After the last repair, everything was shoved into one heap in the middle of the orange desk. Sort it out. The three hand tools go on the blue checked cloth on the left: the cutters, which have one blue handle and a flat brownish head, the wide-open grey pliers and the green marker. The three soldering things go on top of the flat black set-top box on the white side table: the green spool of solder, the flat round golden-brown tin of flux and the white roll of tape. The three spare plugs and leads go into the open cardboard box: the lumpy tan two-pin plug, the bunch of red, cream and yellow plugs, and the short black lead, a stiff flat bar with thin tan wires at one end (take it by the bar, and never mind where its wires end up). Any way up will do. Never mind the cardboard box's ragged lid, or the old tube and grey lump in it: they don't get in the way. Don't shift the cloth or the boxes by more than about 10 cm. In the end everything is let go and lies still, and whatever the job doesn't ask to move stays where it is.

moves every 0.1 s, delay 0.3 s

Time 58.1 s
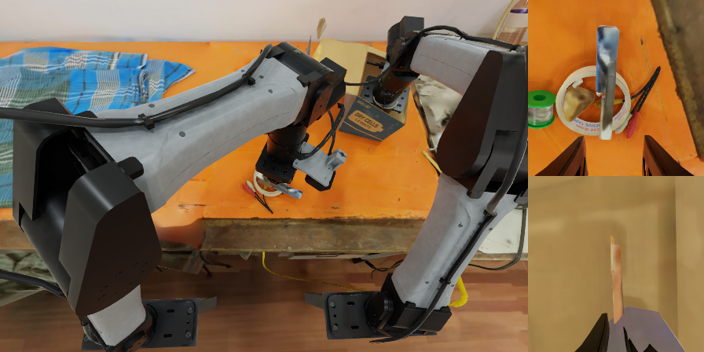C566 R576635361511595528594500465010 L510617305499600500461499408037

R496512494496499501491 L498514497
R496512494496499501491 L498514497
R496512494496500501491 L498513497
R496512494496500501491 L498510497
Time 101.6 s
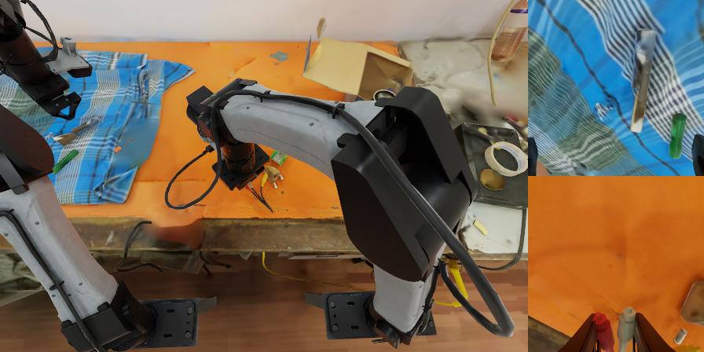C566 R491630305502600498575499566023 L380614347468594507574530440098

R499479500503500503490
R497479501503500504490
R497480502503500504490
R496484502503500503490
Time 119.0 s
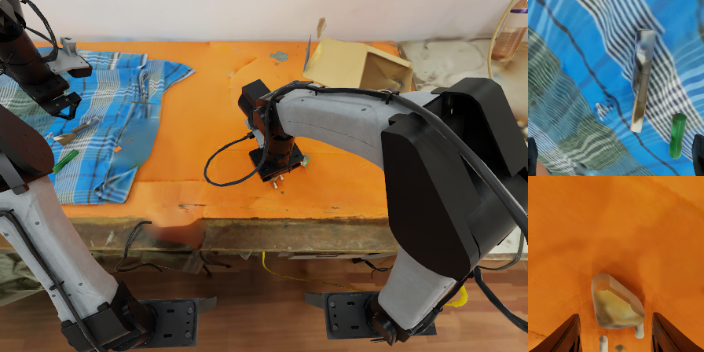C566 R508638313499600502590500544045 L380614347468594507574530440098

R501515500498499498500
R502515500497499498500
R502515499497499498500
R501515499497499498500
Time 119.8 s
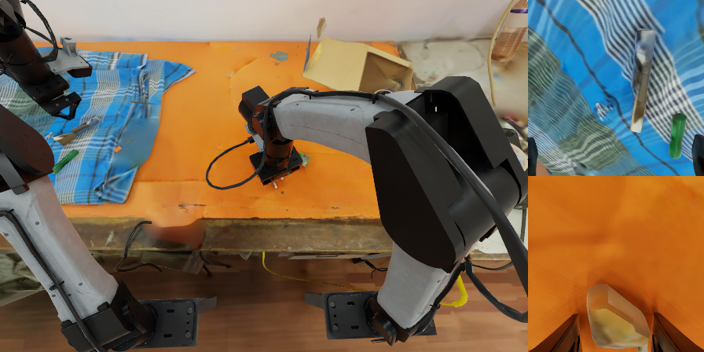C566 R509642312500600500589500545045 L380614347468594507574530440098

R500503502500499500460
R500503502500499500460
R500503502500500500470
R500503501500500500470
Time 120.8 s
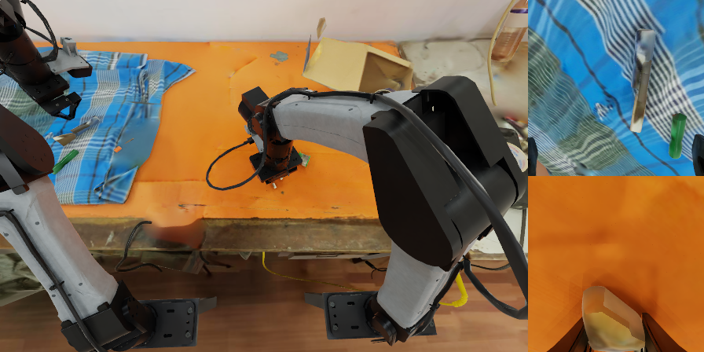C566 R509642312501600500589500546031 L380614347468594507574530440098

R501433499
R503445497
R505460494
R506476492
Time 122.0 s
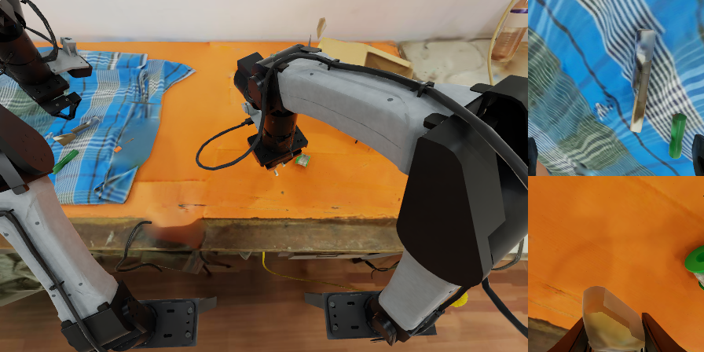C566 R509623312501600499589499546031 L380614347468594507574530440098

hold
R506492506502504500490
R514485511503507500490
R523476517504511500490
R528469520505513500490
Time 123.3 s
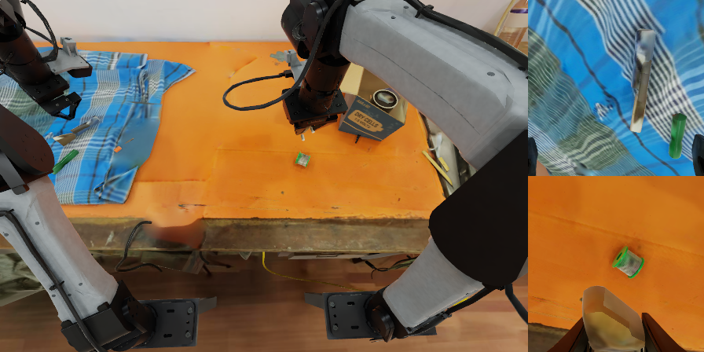C566 R524606325498600509597500523031 L380614347468594507574530440098

R537489523502514497490
R537494524501514497490
R537502525500514497490
R538506526500515497490
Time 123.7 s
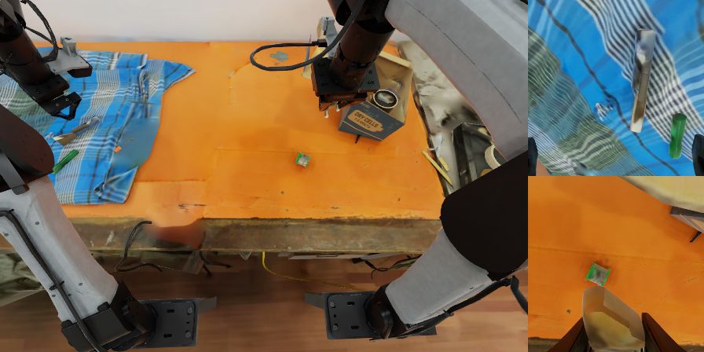C566 R535596332499599516600500507031 L380614347468594507574530440098

R538507527500515497490
R539507528501515498490
R539509528501515498490
R540511528501515498490
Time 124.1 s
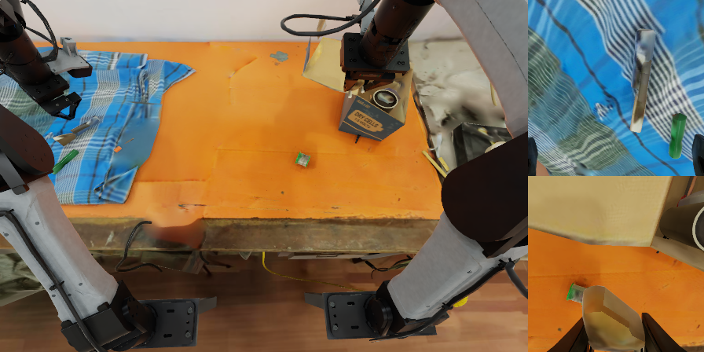C566 R548591341502598520600500491031 L380614347468594507574530440098

R539515529501514498490
R538517529501514498490
R536526527501513498490
R534534526501513498490
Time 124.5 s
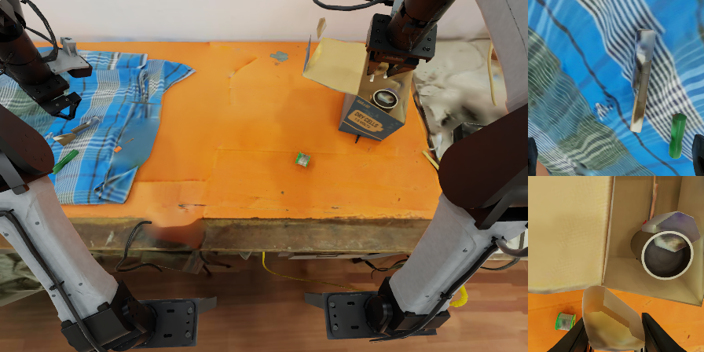C566 R561590349505597524597501476031 L380614347468594507574530440098

R527545522500509499490
R521554521499506499490
R513562516498503499490
R508563515
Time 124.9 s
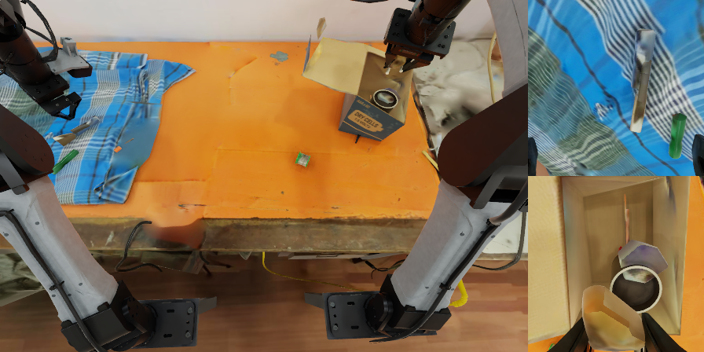C566 R570593355508596526594501466031 L380614347468594507574530440098

R505563514
R504558514503501498490
R504539515504501498490
R504535514505501498490
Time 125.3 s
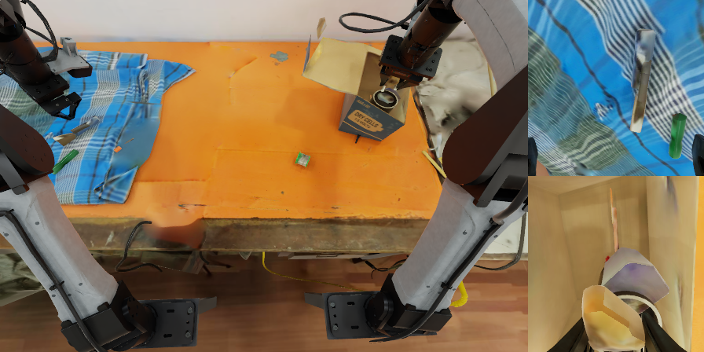C566 R573608355508597521593500463031 L380614347468594507574530440098

R504533513505501498490
R504540508
R504531506
R504527508
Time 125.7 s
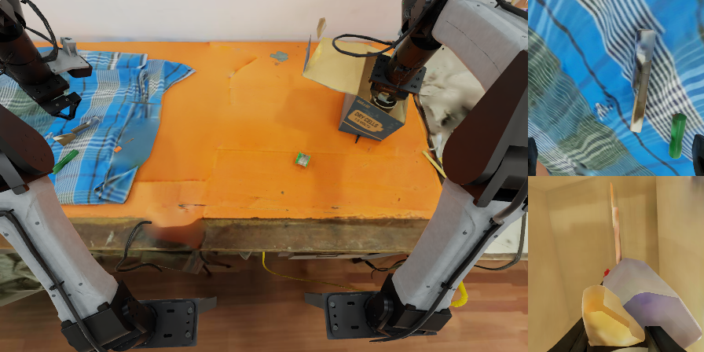C566 R574620357509597524593501463031 L380614347468594507574530440098

R503527507
R503531503
R503532501
R503531501
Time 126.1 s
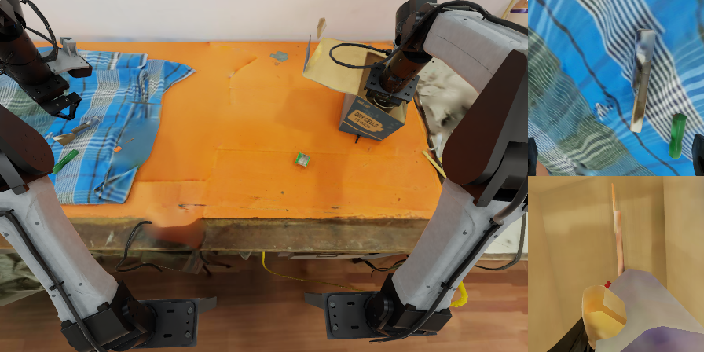C566 R574624358509596526593502463031 L380614347468594507574530440098

R503532500497501499490
R503532500497501499490
R503533499497501499490
R502530498497501499490
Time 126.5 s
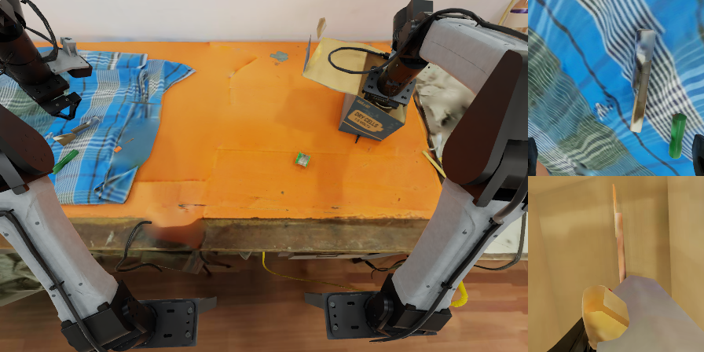C566 R574627359509596527593502463031 L380614347468594507574530440098

R502527498497501499490
R503524499497501499490
R503523499497501499490
R502523498497501499490
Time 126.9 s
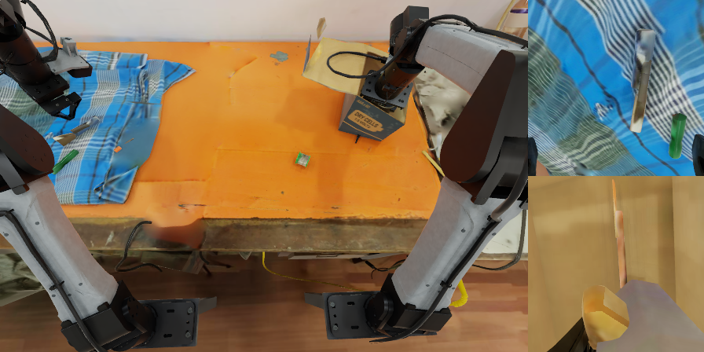C566 R574630359509596527593502463031 L380614347468594507574530440098

R502520497497501499490
R502512498
R502503501
R502499502
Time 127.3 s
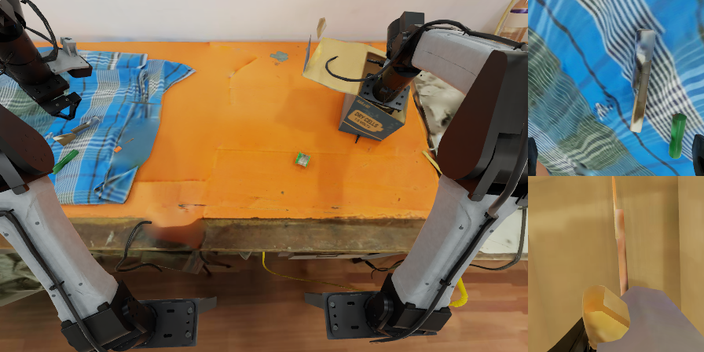C566 R574635359509597524593501463031 L380614347468594507574530440098

R501498501
hold
hold
hold
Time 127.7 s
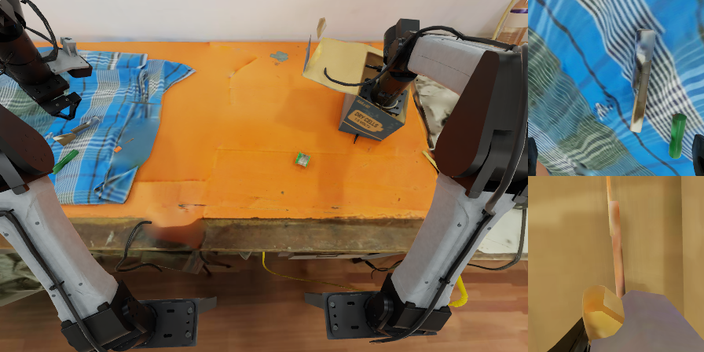C566 R574636359510597524593500462031 L380614347468594507574530440098

R500499500500500500514
R500499500500500500514
R500499500500500500513
hold
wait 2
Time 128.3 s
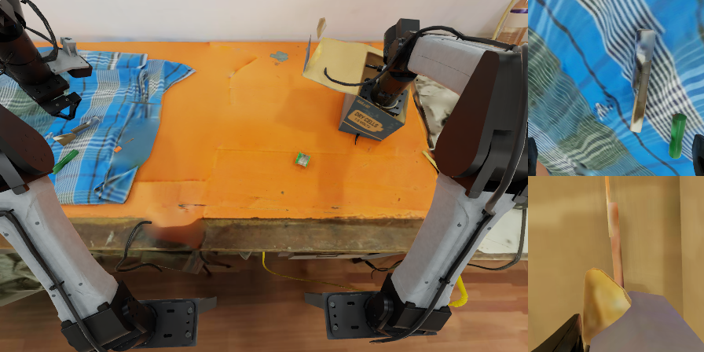C566 R574636359510597524592500462044 L380614347468594507574530440098

R500486500
R500474500
R500455501
R500439502
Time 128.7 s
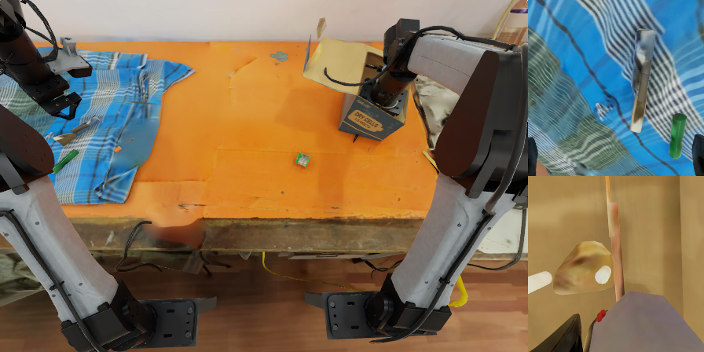C566 R574636358510597524592500462044 L380614347468594507574530440098

R500434499502495499500
R499434495501491499500
R498438491499483498500
R498438492499477498500
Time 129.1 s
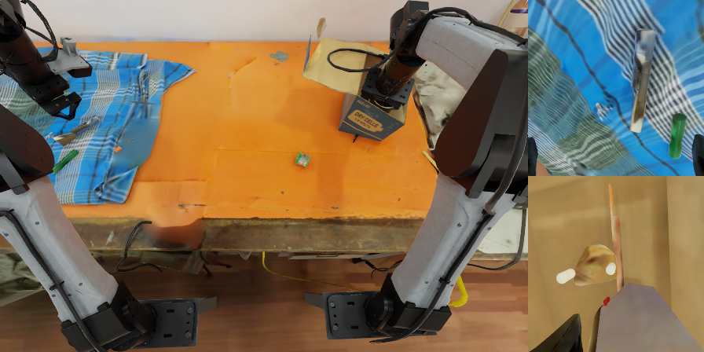C566 R575624361510596524592500462044 L380614347468594507574530440098

R494442489498472497500
R490447485497470497500
R479463476494469498500
R471475470492469498500
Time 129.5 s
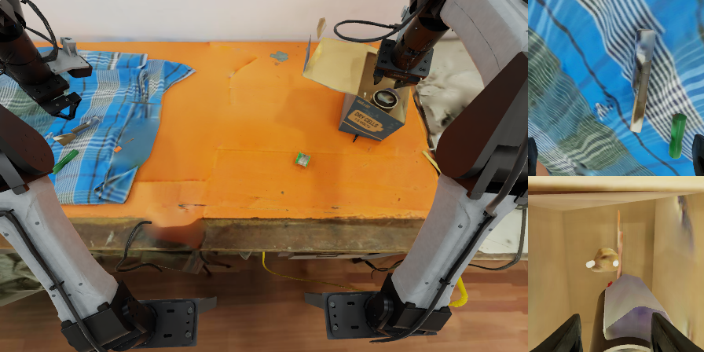C566 R575608362510596527597498474044 L380614347468594507574530440098

R462487465490468499500
R456487465492468499500
R455488465494468499500
R457490466495469500500
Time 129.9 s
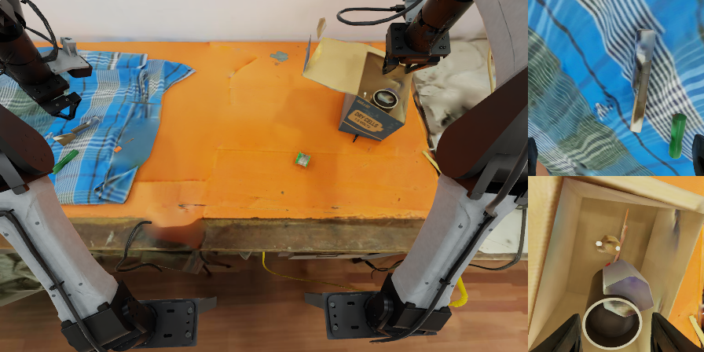C566 R571599357506597523600493503044 L380614347468594507574530440098

R459495468495470500500
R461498469494470500500
R461502470494470500500
R462504470495470500500
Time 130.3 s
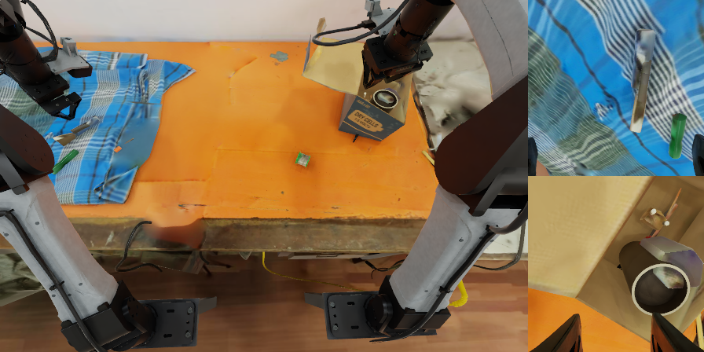C566 R558599347503599516594492532044 L380614347468594507574530440098

R462506470496470501505
R463506472497470501505
R463507475498470502500
R464510476498470502500
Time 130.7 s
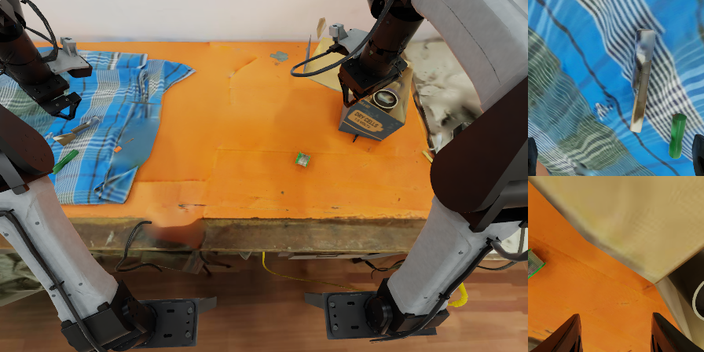C566 R549603339502600508584494554046 L380614347468594507574530440098

R465512476498470502500
R466513477498470502500
R470515480499474502500
R476515484500479503500
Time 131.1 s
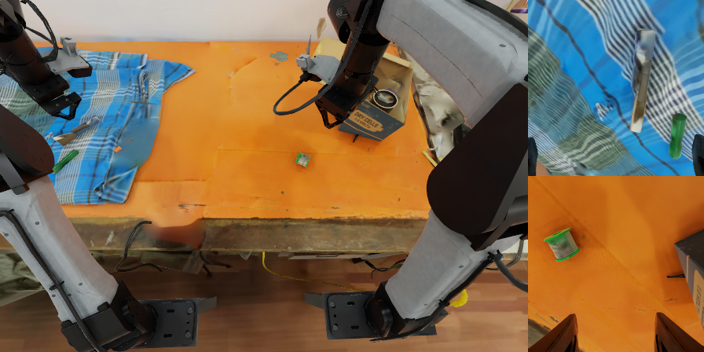C566 R539609332502600502565497576049 L380614347468594507574530440098

R481513488500483503500
R487504494501489504500
R489502497502492504500
R491505496501495504500
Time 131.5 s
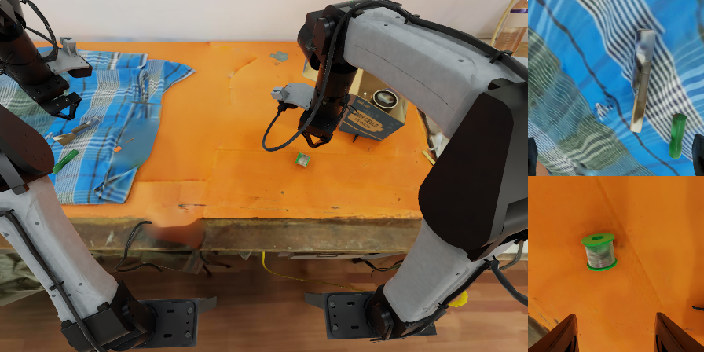C566 R531618325504600498545500589049 L380614347468594507574530440098

R492507493500496503500
R492506493500496503500
R492505494500496503500
R492504494500496503500
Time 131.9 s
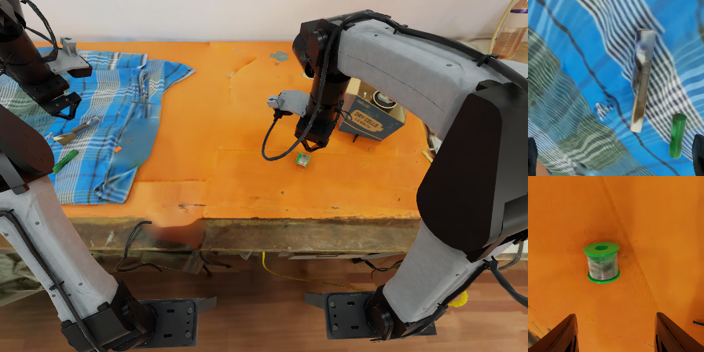C566 R530621326503600499542499591049 L380614347468594507574530440098

R493505494500497503500
R493505494500497503500
R493503494500497503500
R493499494500497503500
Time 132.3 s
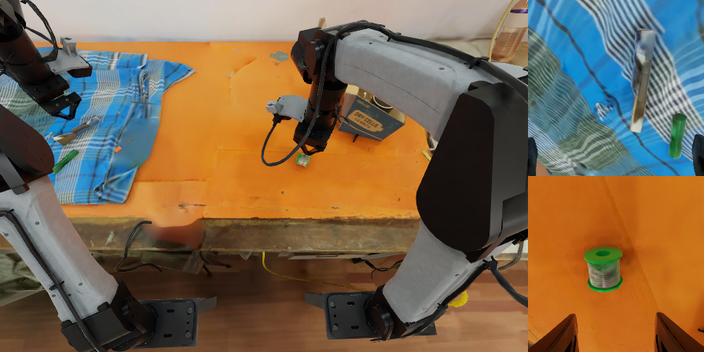C566 R529624325503600500541499591049 L380614347468594507574530440098

R493497494499497503500
R493497493499497503500
R494496493499497503500
R494496493499497503500
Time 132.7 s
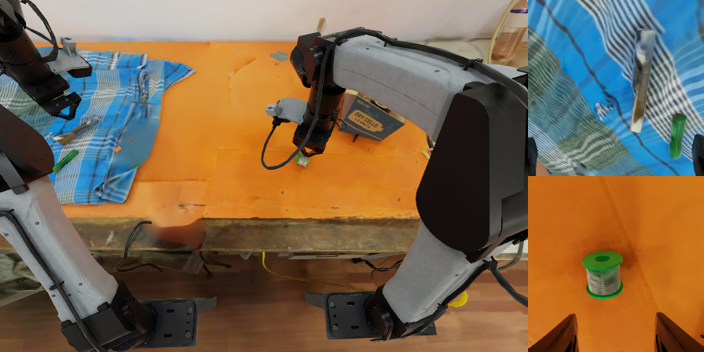C566 R529625325502600501541498591049 L380614347468594507574530440098

R494496494499497502500
R496495496500498502500
R498495497
R500497498
R501499498
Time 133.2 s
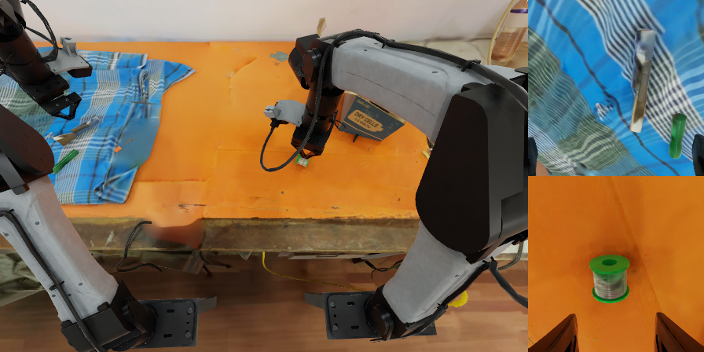C566 R528626324501600500540500592049 L380614347468594507574530440098

R501501498
R502502499
R501501499
hold
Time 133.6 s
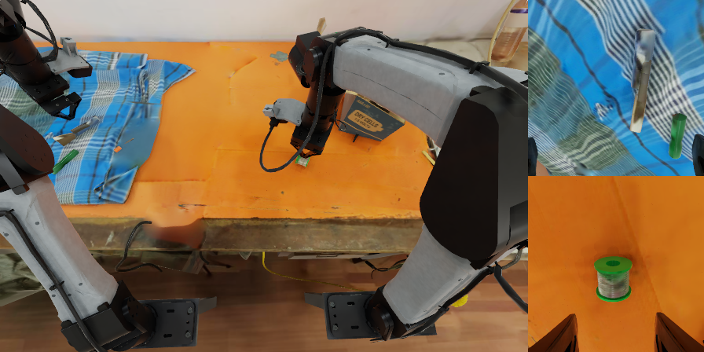C566 R527624324500600501539499592049 L380614347468594507574530440098

hold
R501511500
R500522500
R500528501
R498528505
R497524508
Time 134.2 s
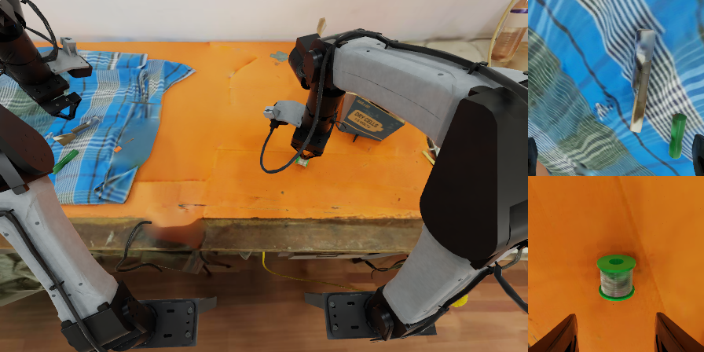C566 R528627322500600499539501592049 L380614347468594507574530440098

R497524509
R498524507
R498523505
R499521504
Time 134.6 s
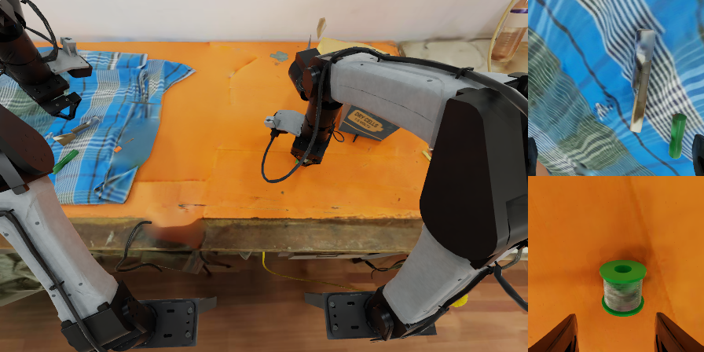C566 R528631322500600500539500592049 L380614347468594507574530440098

R498519504
R499520504499501499500
R499519503
R499519502
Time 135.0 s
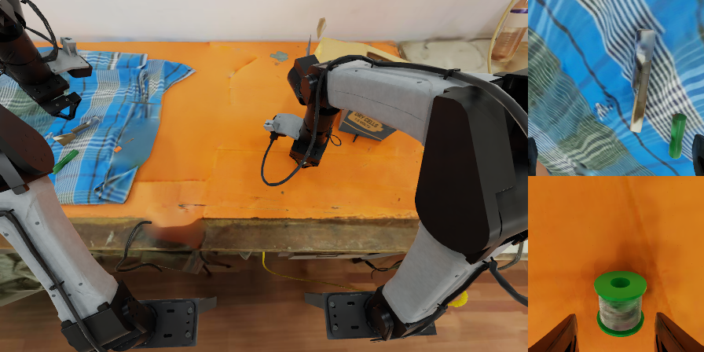C566 R528635323499600501539499592049 L380614347468594507574530440098

R499517502
R499515502
R499513502
R500512501
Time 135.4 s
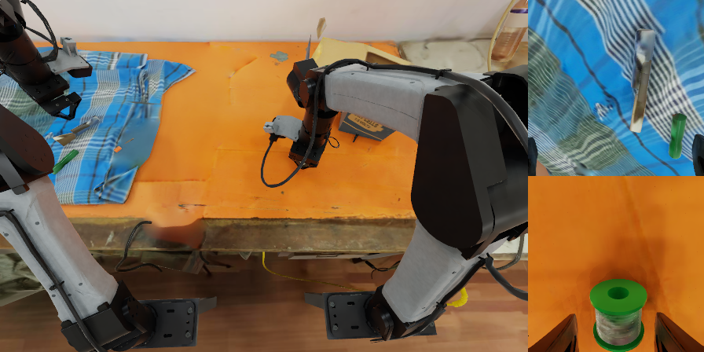C566 R528637323499600501539499592049 L380614347468594507574530440098

R500512501
R500510500
R500506500
R500502501
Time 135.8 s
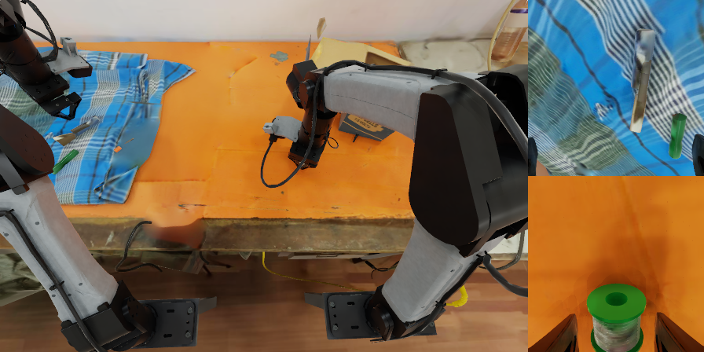C566 R527638324500600501539499592049 L380614347468594507574530440098

hold
hold
hold
R500500500500500500460
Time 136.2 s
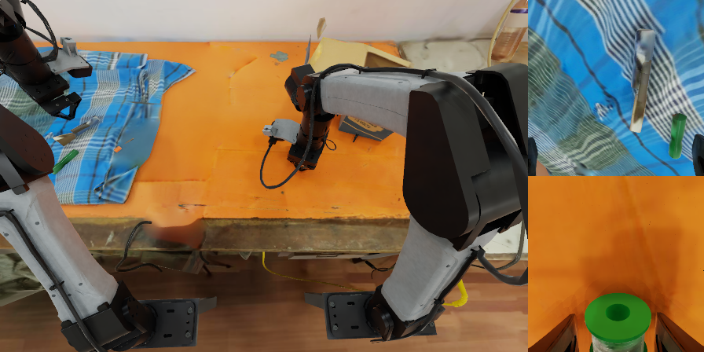C566 R527640323500600500539500592049 L380614347468594507574530440098

R500500500500500500460
R500500500500500500468
R500499500500500500468
R500499500500500500468
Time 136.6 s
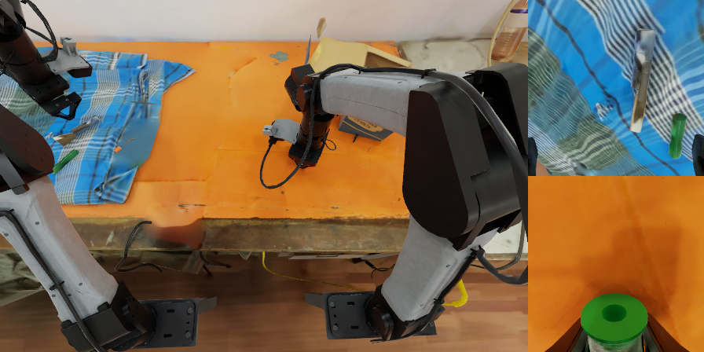C566 R527641324500600500539500592033 L380614347468594507574530440098

R500492500
R500485500
R500472500
R500459501
R499448503
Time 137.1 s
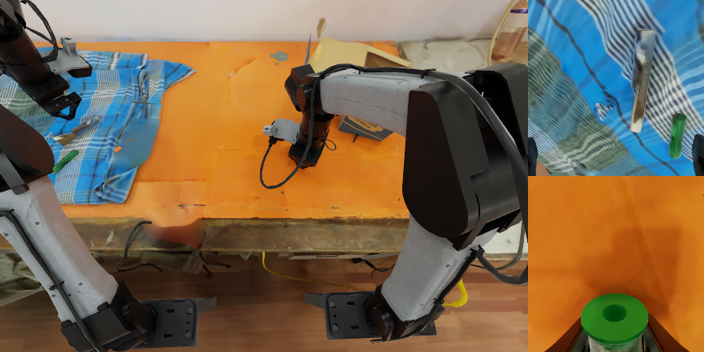C566 R527641323500600499539500592033 L380614347468594507574530440098

R499441502
R500451500
R501465498
R502479495
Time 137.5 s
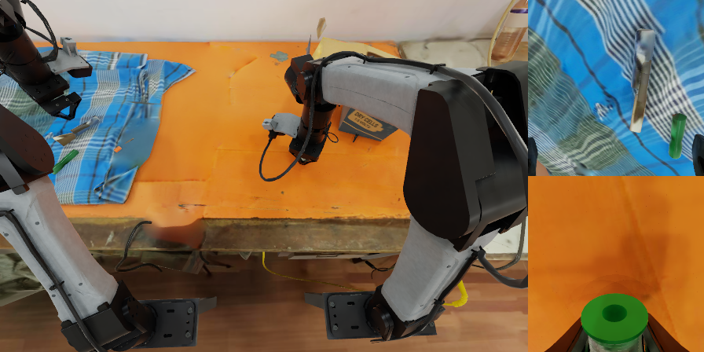C566 R527634324501600498539502592033 L380614347468594507574530440098

R502484496
R500484499
R500485501503500501490
R499488503503500501490
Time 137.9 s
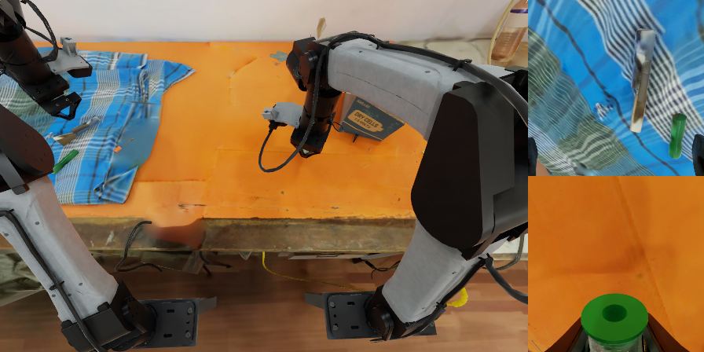C566 R527627323501600497539502592033 L380614347468594507574530440098

R499493504
R499498503
hold
hold
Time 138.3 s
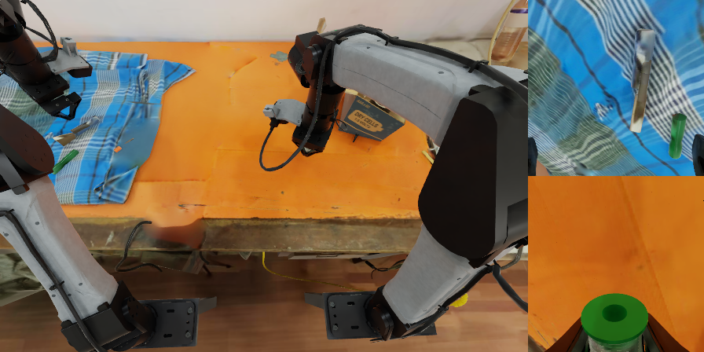C566 R527623323500600499539500592033 L380614347468594507574530440098

hold
R511499498503505501490
R522497496506510502490
R535495493509515502490
R543493493512518503490
R543494497513519503490
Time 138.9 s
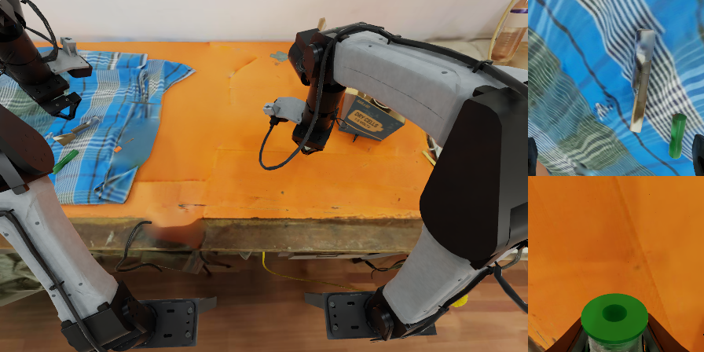C566 R528623323500600501540499591033 L380614347468594507574530440098

R542496498513519503490
R541497500513519503490
R542498501513519503490
R542498502514518503490
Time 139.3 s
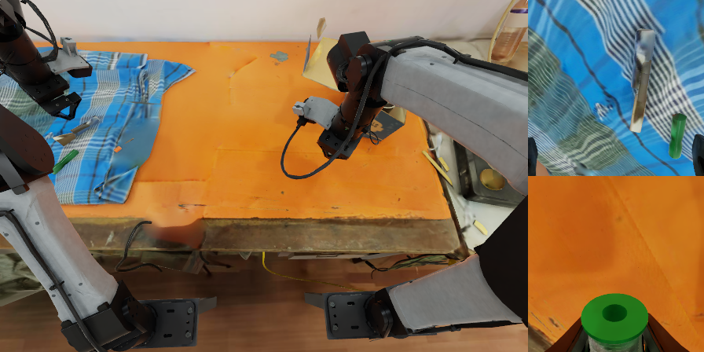C566 R543619319499599512558491581033 L380614347468594507574530440098

R542498503514518503490
R541498504514518503490
R541498506514518503490
R541498507514517504490
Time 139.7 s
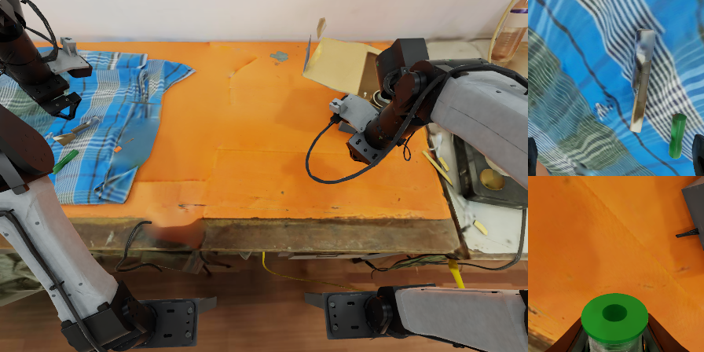C566 R555617317500597522572484568033 L380614347468594507574530440098

R541498508515517504490
R541498510515517504490
R540498511516517504490
R540497514516517504490
